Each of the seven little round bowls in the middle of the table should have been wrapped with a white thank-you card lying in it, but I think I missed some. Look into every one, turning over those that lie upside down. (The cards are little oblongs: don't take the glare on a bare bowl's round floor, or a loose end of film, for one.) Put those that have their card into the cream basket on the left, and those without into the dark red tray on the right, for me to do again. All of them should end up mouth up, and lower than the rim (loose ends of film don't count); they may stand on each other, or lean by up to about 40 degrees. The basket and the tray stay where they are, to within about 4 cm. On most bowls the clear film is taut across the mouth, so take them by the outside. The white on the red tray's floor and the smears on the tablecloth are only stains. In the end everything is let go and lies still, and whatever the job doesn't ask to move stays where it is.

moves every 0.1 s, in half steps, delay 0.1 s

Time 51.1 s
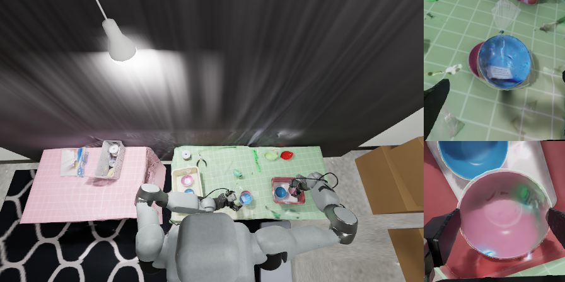C566 R639871317497600501544500590079e629731254 L543863301568570522541489410100e410768291

R509572491 L512516498518508512500e523518495
R511542490 L509510495511506507500e512516488
R513520494 L502508498
R507516493
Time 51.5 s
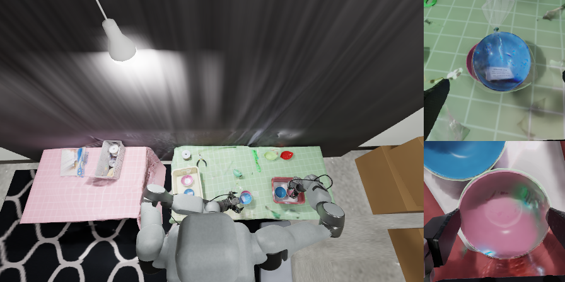C566 R641884317498600501544500590079e625741259 L546865300564572527537502407100e415771291

R503510493 L499502504
R503506492 L499502504
R503504492
R503502492
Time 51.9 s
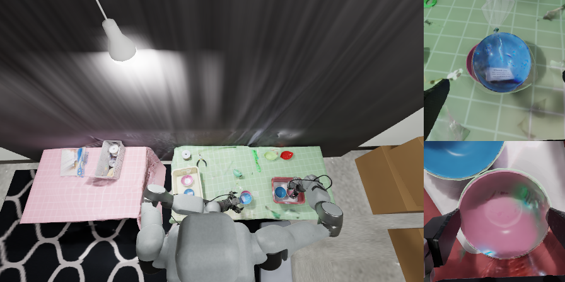C566 R641885317498600501544500590079e624742260 L546865300564572527537502407100e416771291

R503502493
R501502494
R501502496
hold
hold
